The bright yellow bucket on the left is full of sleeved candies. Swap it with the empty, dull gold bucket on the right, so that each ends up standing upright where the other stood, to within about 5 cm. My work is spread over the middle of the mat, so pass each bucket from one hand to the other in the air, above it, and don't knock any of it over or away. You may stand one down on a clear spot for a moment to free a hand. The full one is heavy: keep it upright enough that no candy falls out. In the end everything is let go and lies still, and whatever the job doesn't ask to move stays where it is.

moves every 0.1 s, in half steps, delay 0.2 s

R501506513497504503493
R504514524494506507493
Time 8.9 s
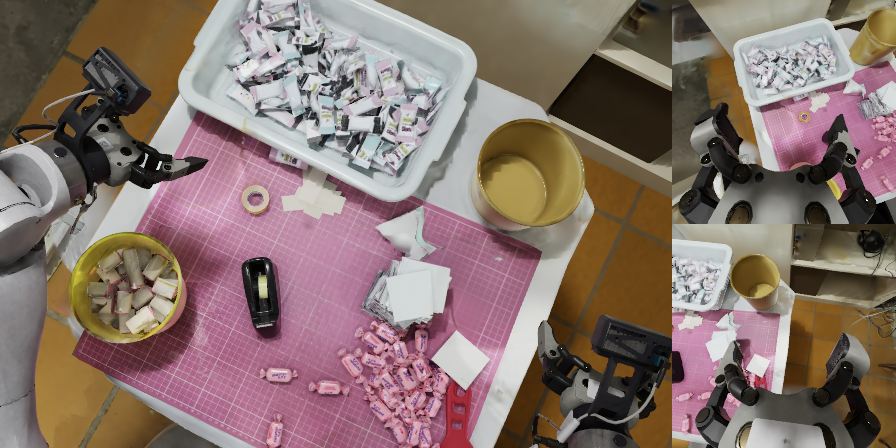C577 R575694259526557578595499469121e529690145 L447689324557557559571502430121e405685215

R503522549492510512482
R507528562490516517485
R500516550495510513492
R500516550494510511483
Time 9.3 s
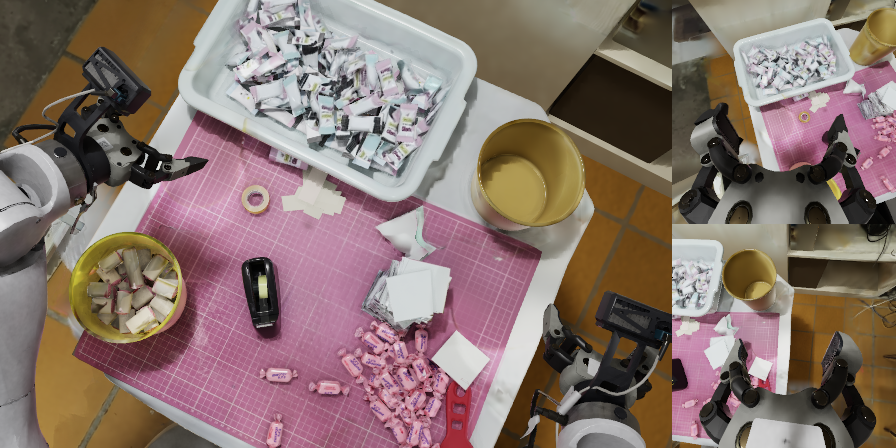C577 R576699264527563572593503462105e530690153 L447689324557557559571502430121e405685215

R504528557487514516484
R500522556491512515490
R503518558492512512483
R502528562489514515484
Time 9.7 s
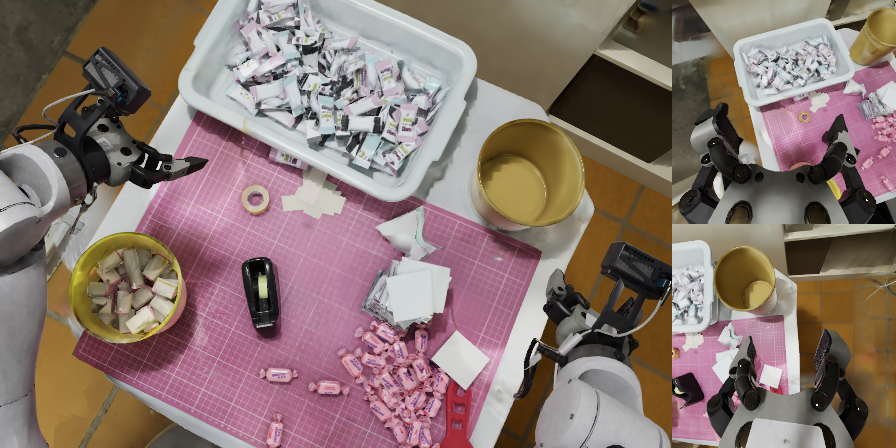C577 R577704275527571565588509453086e531689167 L447689324557557559571502430121e405685215

R500520556491512515491
R502518556491512515482
R504522555491512515484
R503518549492510512491
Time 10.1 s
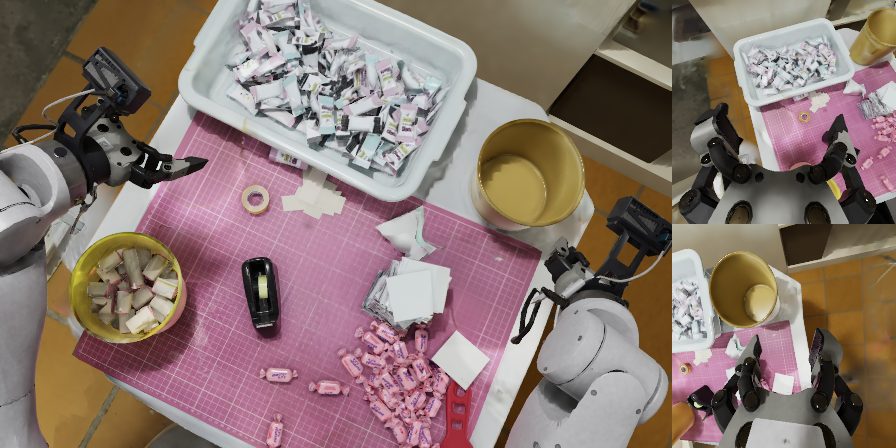C577 R578710285526578557581514444067e532684181 L447689324557557559571502430121e405685215

R503510533494508507500
R501508528496506506485
R502510525497506508486
R501508523496506506492
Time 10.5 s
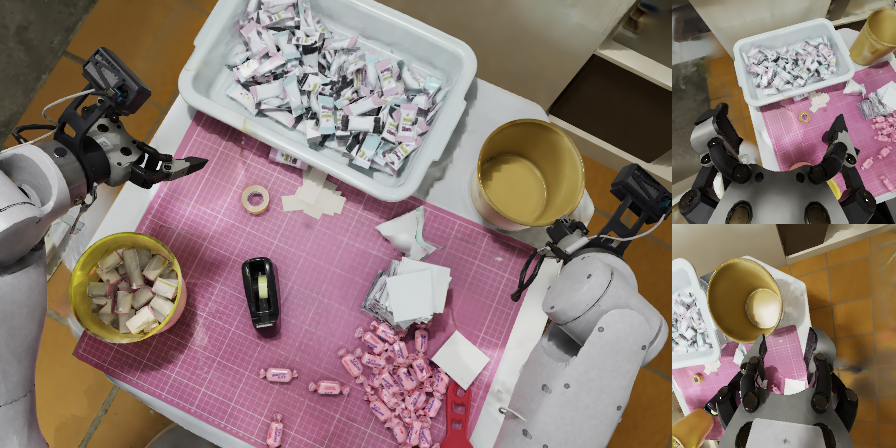C577 R579714293524583551576517437051e533679191 L447689324557557559571502430121e405685215

R500504522496504506500
R501504517498504505500
R502504514498504505500
R498506516
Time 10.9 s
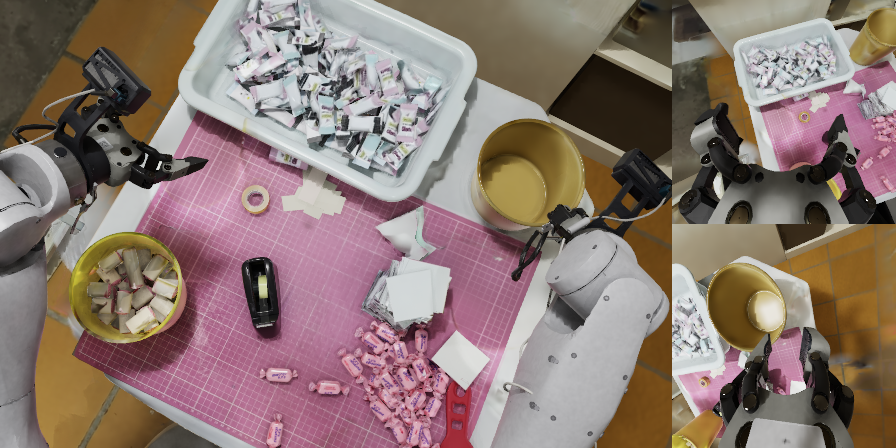C577 R579716297522585547573518434041e535675197 L447689324557557559571502430121e405685215

R500502515499504503500
R498502512
R499500507
Re509496501
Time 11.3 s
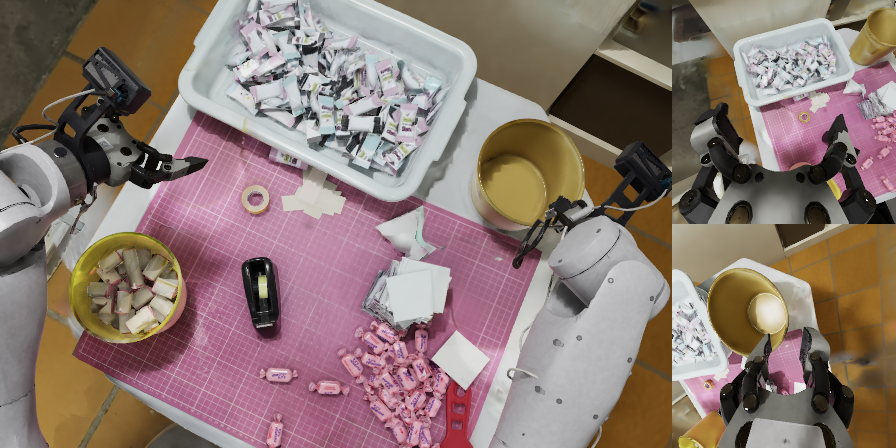C577 R580717300521586546571518432041e535672200 L447689324557557559571502430121e405685215

Re511498500
hold
hold
R503510507
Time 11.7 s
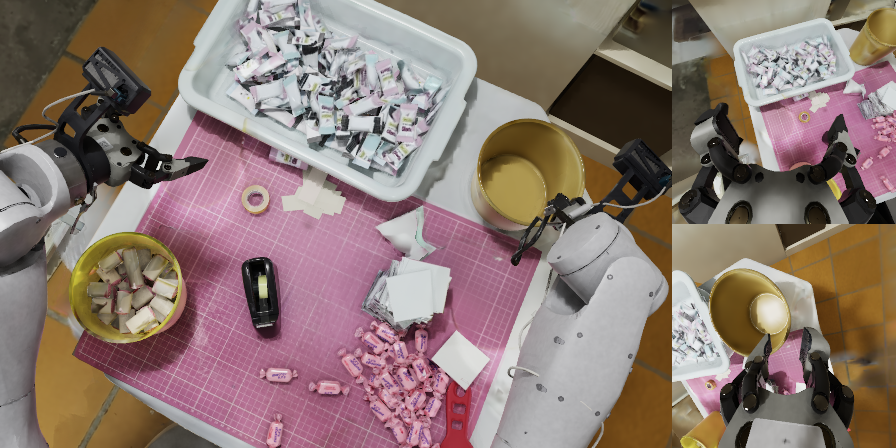C577 R579717300521586546571519432041e536672200 L447689324557557559571502430121e405685215

R505520513
R508538518
R508550525
R508552523
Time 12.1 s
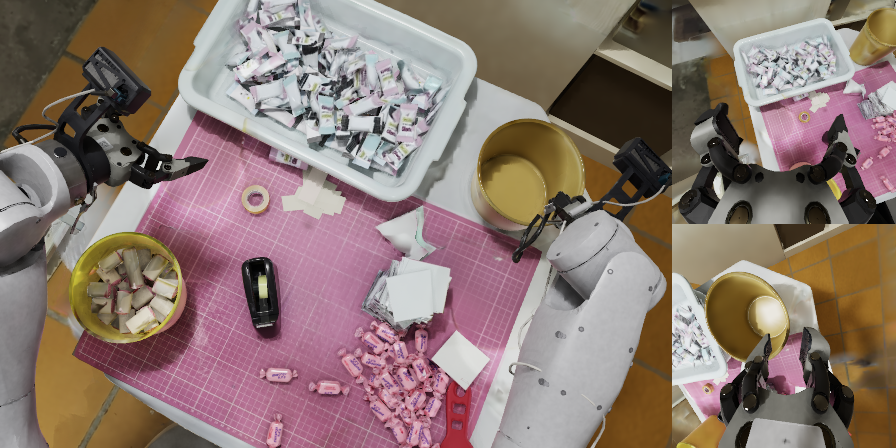C577 R581720302522586546571518432041e537670201 L447689324557557559571502430121e405685215

R506548524
R504534520
R501522513
R500508506499500503460
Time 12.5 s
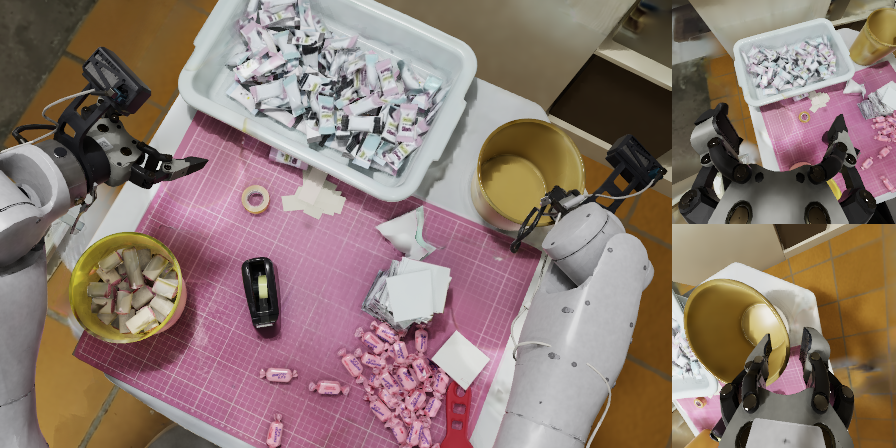C577 R583730307522586546571518432041e540664206 L447689324557557559571502430121e405685215

R499502503499500503460
R499498503501500502474
R498500501501500502494
hold
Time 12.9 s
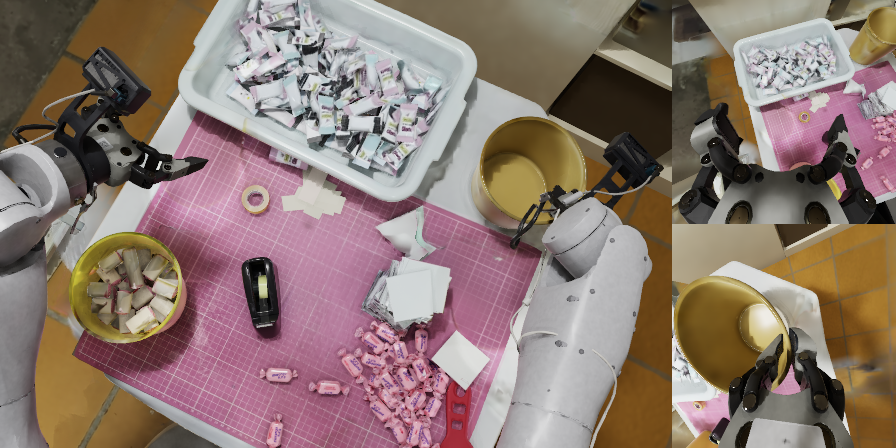C577 R583732308521587545571518432006e541661208 L447689324557557559571502430121e405685215

hold
hold
R499484498
R502464499
R505444502
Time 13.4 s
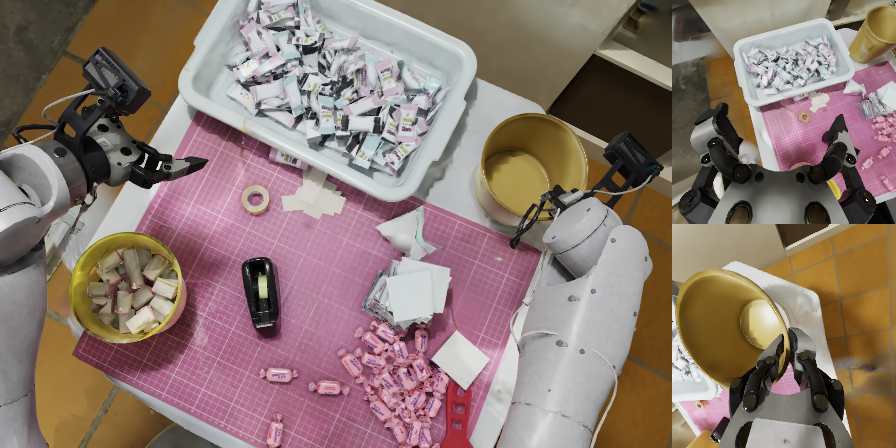C577 R583732308520587545571519432005e541661208 L447689324557557559571502430121e405685215

R505434502
R503458503
R505486502
hold
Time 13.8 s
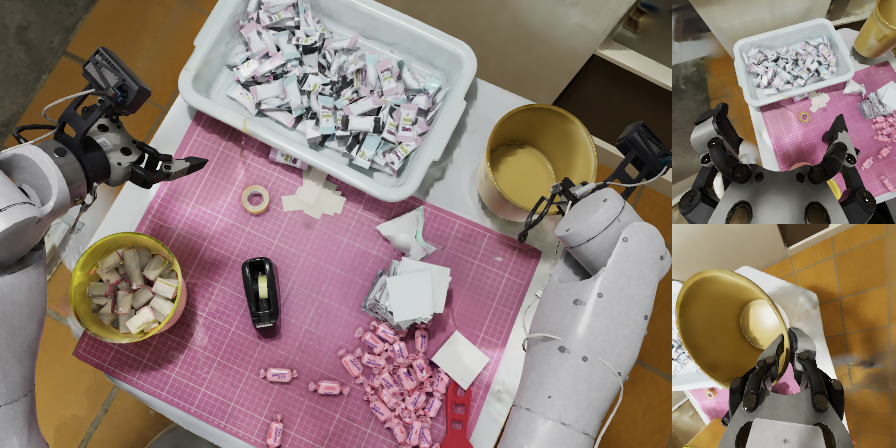C577 R583722308520587545571520432005e540663207 L447689324557557559571502430121e405685215

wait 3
R500482500 L505500496496500502500
R499464498 L509500490494500502500
R488444498 L520496485493502505490
R478436494500500500496 L525496481490502507490e477494516
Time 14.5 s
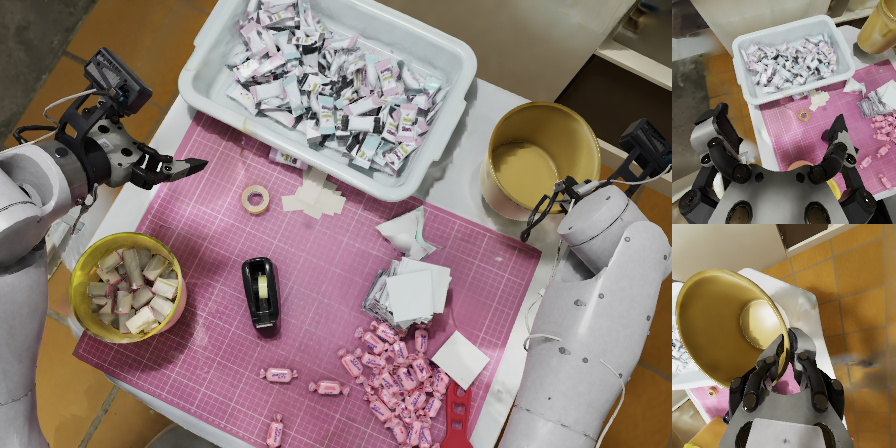C577 R583719308520587545571519432005e540663207 L448690324556559558572501430121e404685216

R477444497 L522494484492502506493e467492518
R463454494500490500496 L521498478489504509487
R445462484500482500496 L530500472485502511489
R451470486500484500496 L528494479490502507493e471488530
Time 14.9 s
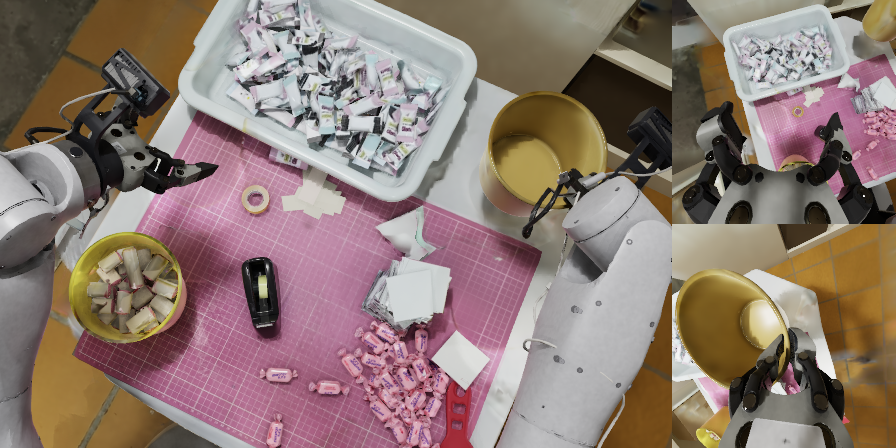C577 R579708306519587544571519432005e539665206 L451690320553565553571499430110e401684219

R445482484500484500496 L526494480490502507488e458484533
R436486482502478499496 L522500475488504512489
R433490481503478501496e495528472 L528496475487504510493
R434496478501480502496e496526471 L529494477488502507488e445466554
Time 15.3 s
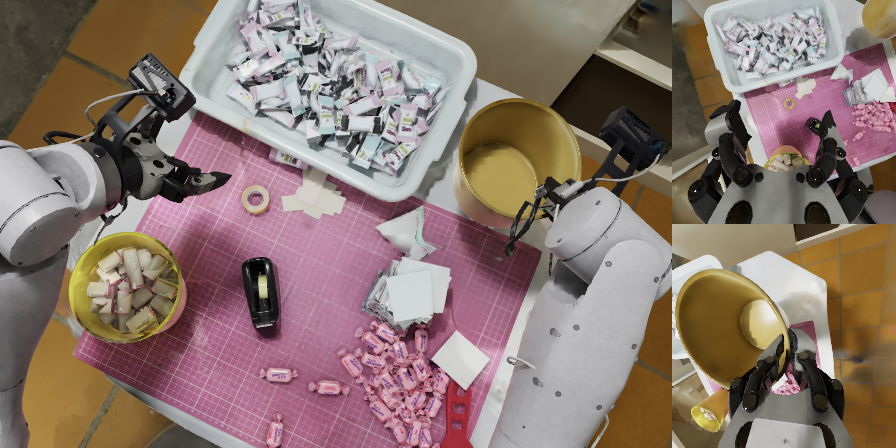C577 R569702302514588546579518442005e537669202 L456690315549574546571496430095e396682225

R439500474499480498496 L527496476487504510489
R435500475500482500496 L523500477488506512493
R432500477501482502496 L524500479487504510487
R433500474502480499496 L525500476487502510488e456438571
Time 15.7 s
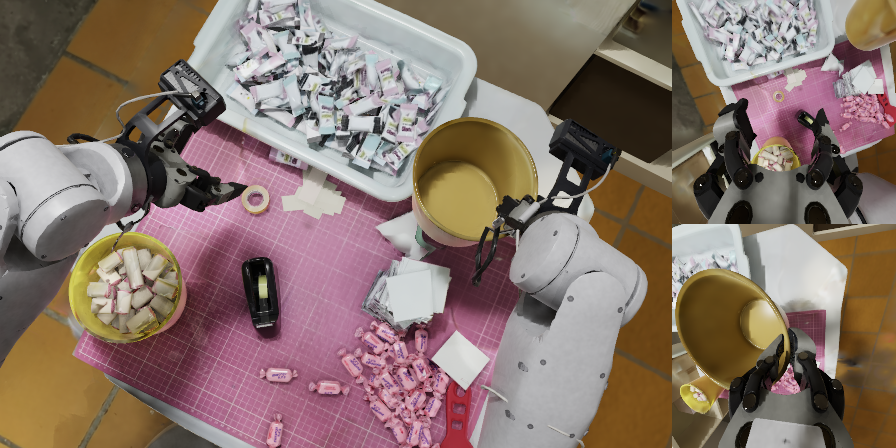C577 R555701298506588548587519454005e536674197 L462689310546581537571492430082e388676236

R449504472500482494496 L523500477488502512493e467438566
R443502472498482496496e548498475 L521500478488504512488
R439500474499480498496e542496480 L523498477487504510489
R444496476501482497496 L524498479487502510493e496442558
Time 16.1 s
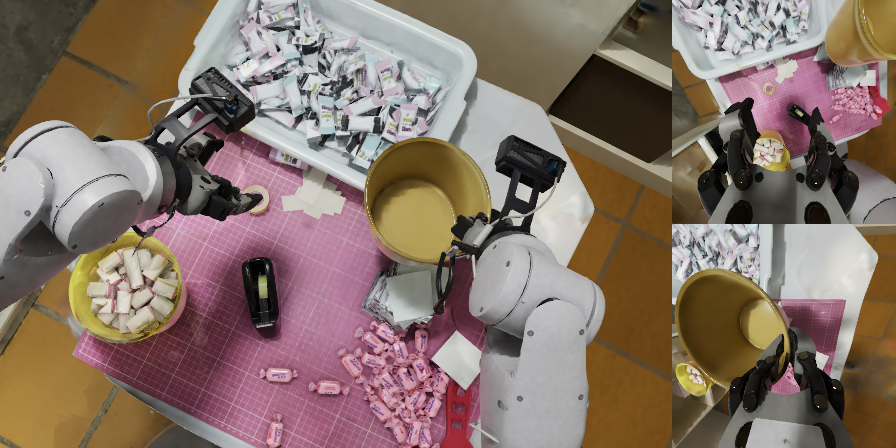C577 R540702292499588548592520466005e543677190 L467689304541587527570489430068e381664249

R440496477501482497496 L522498480488502512488e503440558
R436500477500482500496 L521498482489502511489
R445500478500484500496 L520498485491502508493
R461500484500488500496e524490496 L515498489493502505500
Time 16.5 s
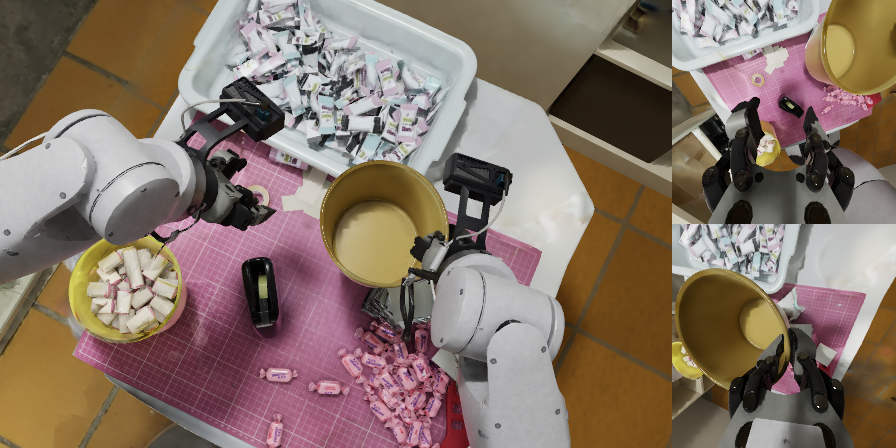C577 R528701287493588548596519478005e549676187 L472689299535592517570487430054e382654259

R469500487502490499496e528486499 L509498492493500505491
R479496492503492497496 L509500490493500505491e507472521
R477496492501492497496 L508500494495500504494
R481496495e522484506 L506500498
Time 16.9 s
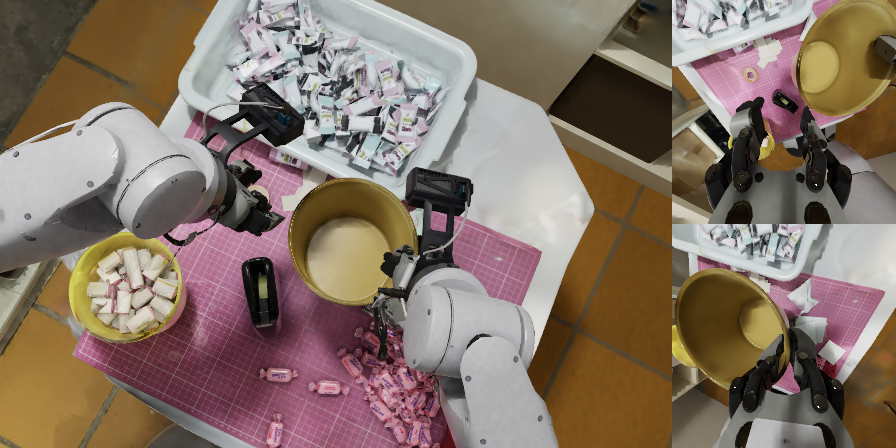C577 R519702284489588547597519487005e552675186 L476689296531594512570485430045e384649265

R483494496500496500496e529478507 L507500495496500502500
R493494499501496497496 L506500493e498470516
R490496498502496499496 L505500496496500502500e496466517
R486496497501496502496e521484504 L500500500
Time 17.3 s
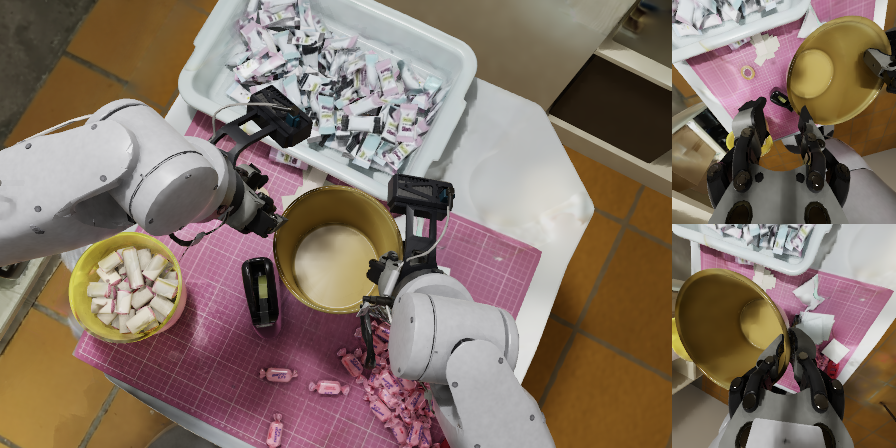C577 R515702282488588546598519490005e555673187 L477689295530595509570484431041e386646267

R486498497500496500496e526478506 L504500498497500503500
R498496501 L503500497
R498496501 Le497478508
R498496501 Le494478507
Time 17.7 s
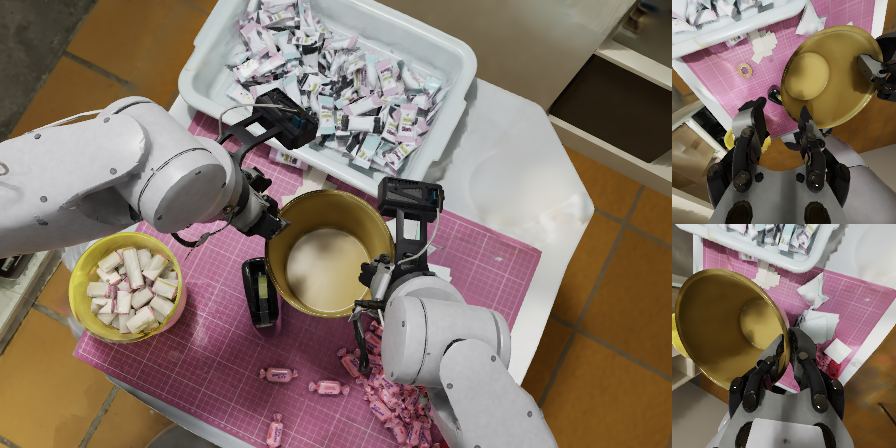C577 R513702282486588546598519492005e558671188 L478689294528596507571484431041e386642269

R501496502 L495500504
R501496502
R501496502
R501496502
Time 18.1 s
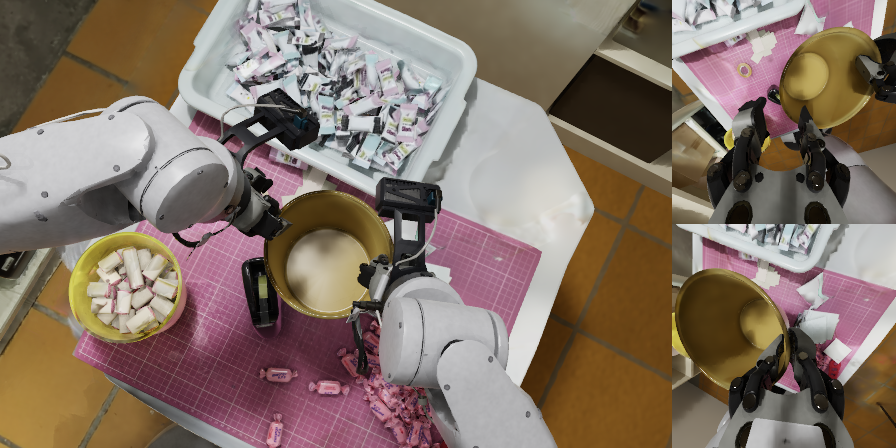C577 R513702281487588546598519493005e558670188 L478689294528596507571484431041e386640270

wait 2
L503510503
L508522503
L512536502
L512542502497502499500e504494505
L509538501e500488506
L502528506
